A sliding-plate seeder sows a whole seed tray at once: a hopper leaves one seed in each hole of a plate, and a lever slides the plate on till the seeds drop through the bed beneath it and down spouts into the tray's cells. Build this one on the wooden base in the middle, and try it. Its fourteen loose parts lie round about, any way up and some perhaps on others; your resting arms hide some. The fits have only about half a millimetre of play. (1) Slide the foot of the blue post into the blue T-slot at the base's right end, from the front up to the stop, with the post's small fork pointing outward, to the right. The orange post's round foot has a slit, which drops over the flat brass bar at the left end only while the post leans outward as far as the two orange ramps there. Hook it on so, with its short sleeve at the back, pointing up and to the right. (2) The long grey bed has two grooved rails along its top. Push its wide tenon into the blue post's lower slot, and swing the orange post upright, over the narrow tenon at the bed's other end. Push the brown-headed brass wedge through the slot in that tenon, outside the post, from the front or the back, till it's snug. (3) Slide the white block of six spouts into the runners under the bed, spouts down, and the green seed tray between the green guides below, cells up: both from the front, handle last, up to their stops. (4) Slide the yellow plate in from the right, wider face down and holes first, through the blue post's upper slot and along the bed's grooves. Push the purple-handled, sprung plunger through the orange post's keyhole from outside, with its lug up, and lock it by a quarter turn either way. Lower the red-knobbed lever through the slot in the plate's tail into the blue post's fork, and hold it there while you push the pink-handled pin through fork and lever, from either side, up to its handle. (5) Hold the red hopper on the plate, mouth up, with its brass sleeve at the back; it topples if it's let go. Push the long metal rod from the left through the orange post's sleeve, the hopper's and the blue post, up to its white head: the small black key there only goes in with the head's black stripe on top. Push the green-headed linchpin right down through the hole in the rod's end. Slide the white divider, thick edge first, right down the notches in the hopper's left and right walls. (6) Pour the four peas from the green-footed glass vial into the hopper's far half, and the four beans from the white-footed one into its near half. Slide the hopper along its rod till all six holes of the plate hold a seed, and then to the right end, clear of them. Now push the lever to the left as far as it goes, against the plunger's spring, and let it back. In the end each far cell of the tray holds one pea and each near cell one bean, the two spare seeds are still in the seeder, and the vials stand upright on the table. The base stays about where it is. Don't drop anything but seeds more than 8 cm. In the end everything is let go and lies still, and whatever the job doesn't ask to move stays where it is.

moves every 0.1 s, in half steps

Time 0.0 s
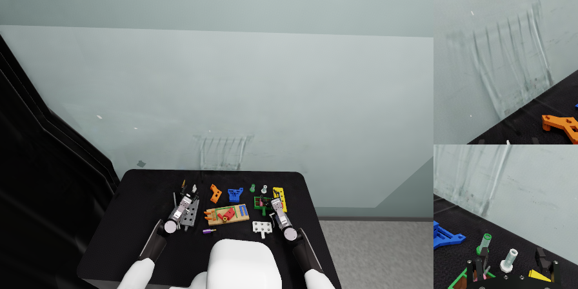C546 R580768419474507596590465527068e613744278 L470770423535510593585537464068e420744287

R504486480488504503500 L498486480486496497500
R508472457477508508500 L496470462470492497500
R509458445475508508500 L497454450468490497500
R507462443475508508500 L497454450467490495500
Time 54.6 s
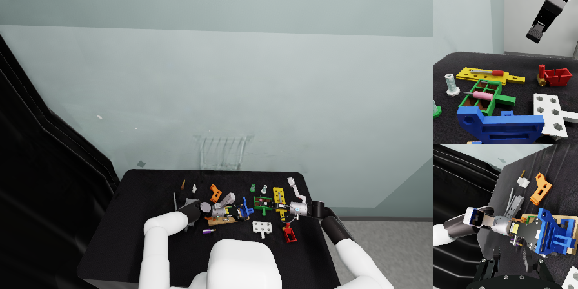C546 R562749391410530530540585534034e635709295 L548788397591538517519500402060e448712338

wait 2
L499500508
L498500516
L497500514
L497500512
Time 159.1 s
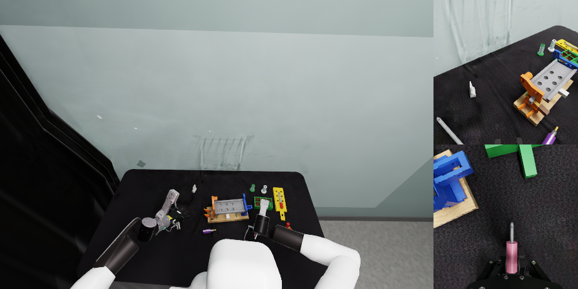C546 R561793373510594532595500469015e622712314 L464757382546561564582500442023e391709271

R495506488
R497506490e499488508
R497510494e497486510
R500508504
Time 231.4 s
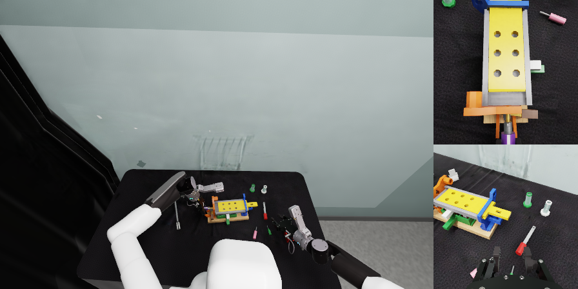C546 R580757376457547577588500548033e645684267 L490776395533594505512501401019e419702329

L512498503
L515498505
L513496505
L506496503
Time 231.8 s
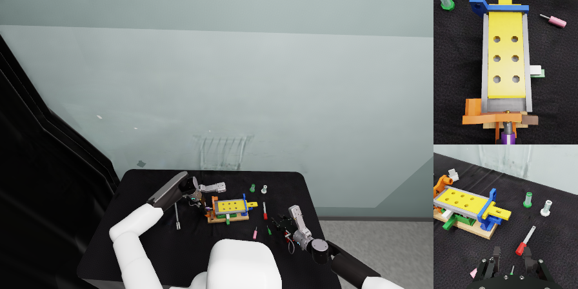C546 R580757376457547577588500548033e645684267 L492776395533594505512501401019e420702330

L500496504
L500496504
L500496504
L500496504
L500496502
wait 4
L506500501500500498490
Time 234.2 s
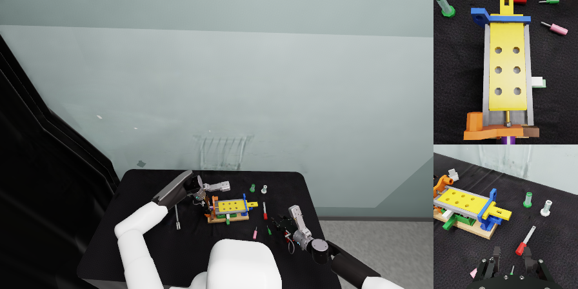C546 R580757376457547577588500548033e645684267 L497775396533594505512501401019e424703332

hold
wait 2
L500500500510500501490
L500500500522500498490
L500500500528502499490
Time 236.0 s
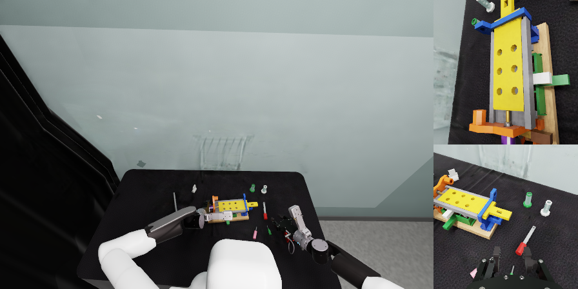C546 R580757376457547577588500548033e645684267 L497775397528571565508565425019e410714316

L500500498524502502490
L500500498514500501490
hold
hold
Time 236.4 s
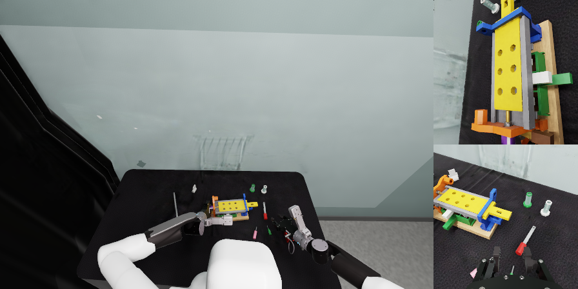C546 R580757376457547577588500548033e645684267 L497775397527565570508571430019e409716314

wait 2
L500500500500500500514
L500500500500500500511
L500500500500500500509
hold
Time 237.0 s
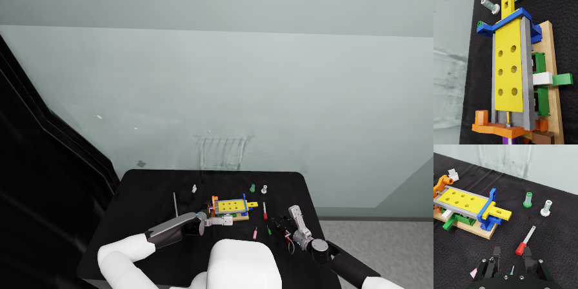C546 R580757376457547577588500548033e645684267 L497775397528565571508572431029e409715314

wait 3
L500500500484500498500
L500500500470500497500
L499492508465498495500
L499492508465498495500
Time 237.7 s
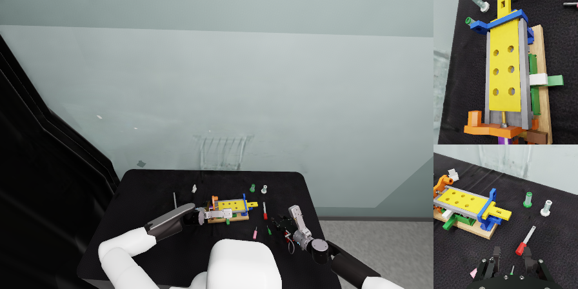C546 R580757376457547577588500548033e645684267 L497776396529578555510555417029e410712318

L499492508465500495500
L501492508466500497500
L499494508466498497500
L501494508465498495500
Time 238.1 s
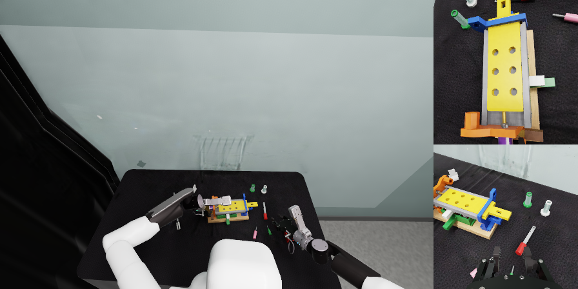C546 R580757376457547577588500548033e645684267 L497776396532589532511531405029e415708324

L499496508463498495500
L499496508464498497500
L499496508468498501500
L501496508470498503500
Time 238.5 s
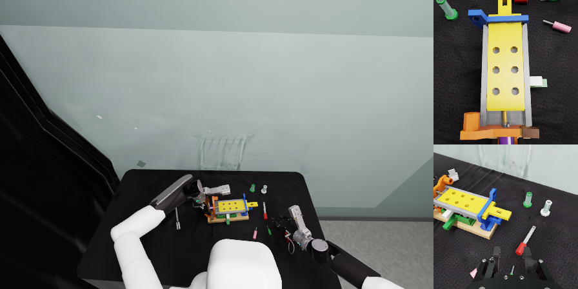C546 R580757376457547577588500548033e645684267 L497776396533594509512505401029e421704330

L501496508482500502470
L501496508496500500470
L500498502500500500480
L500498500500500500480
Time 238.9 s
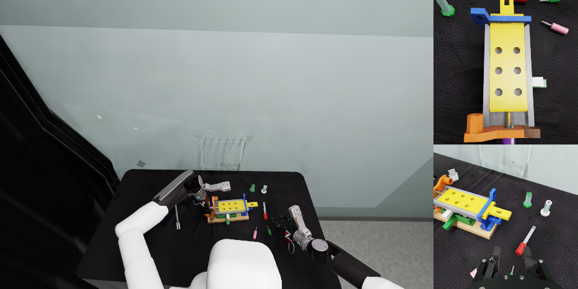C546 R580757376457547577588500548033e645684267 L497775397532595505512501401021e424703333

L500498500500500500480
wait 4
L500500500510498503490
L500500498521498506490
L500500496525500506490
L500502496526500504490
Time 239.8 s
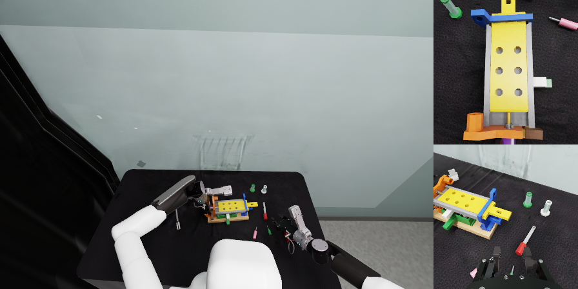C546 R580757376457547577588500548033e645684267 L497775397528594519513516402021e421704330

L500502496526500504490
L500502496526500504490
L500502496526502504490
L500502496526502504490
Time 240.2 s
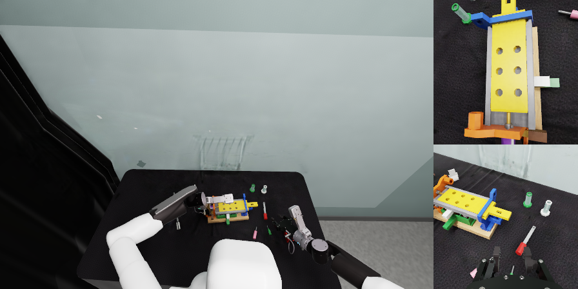C546 R580757376457547577588500548033e645684267 L497775397526589537512535407021e416707325

L500502496526500504490
L500502496526500502490
L500502496528502501490
L498502498528500503490
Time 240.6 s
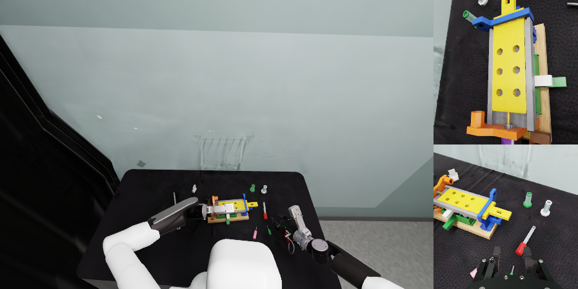C546 R580757376457547577588500548033e645684267 L497775397524581554510553416021e413711321

L498502496526500504490
L500502496526500504490
L500502498526500504490
L500504498526502504490
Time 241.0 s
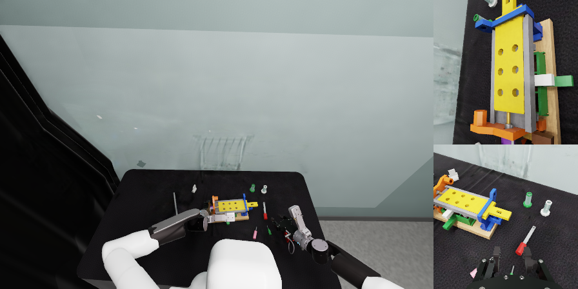C546 R580757376458547577588500548033e645684267 L497775397522569569509569428021e412716317

L498504498524502502490
L498502496522500502490
L498502496512500501490
L500502498
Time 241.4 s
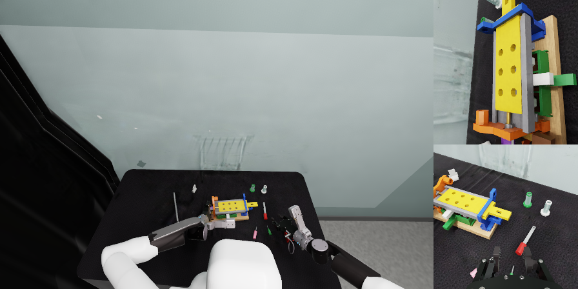C546 R580757376457547577588500548033e645684267 L497775397522561576508577436021e411719314

hold
hold
L500502500502500500514
L500502500502500500510
L498502500500500500508
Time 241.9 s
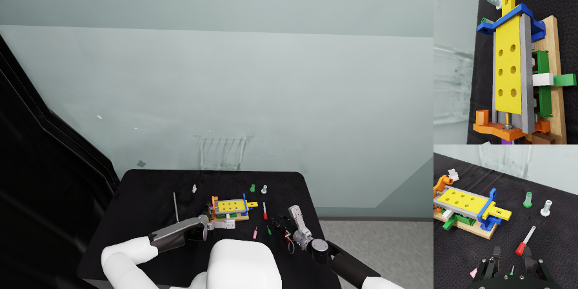C546 R580757376457547577588500548033e645684267 L497775397523560576508577437029e411719314

hold
hold
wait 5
R525496492
R551490483
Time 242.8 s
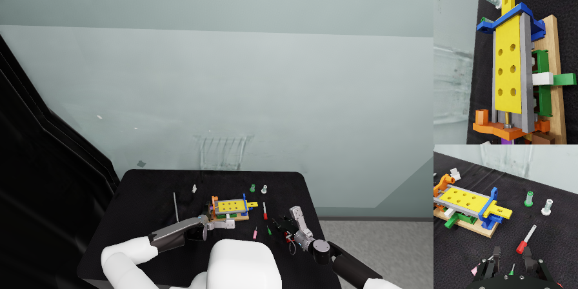C546 R582756375456547577587501549033e645684264 L497775397522560576508577437030e411719314

R567488484
R559488486
R547490490
R539490492
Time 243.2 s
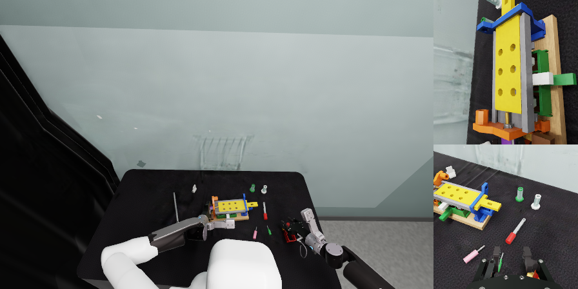C546 R592755371457547577587501548033e644683255 L497775397522560576508577437030e411719314

R531492493
R520494498
R516496499
R514496499
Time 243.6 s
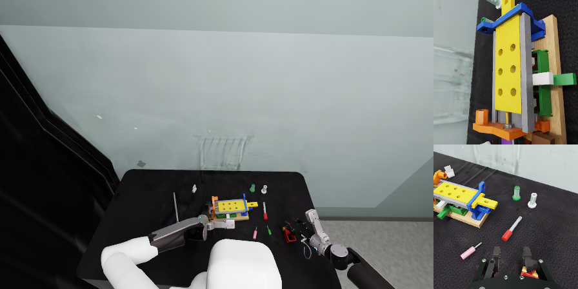C546 R595754370457547577588501548033e643683252 L497775397522560576508577437030e411719314

R518496498
R518494496
R518494496
R518496498
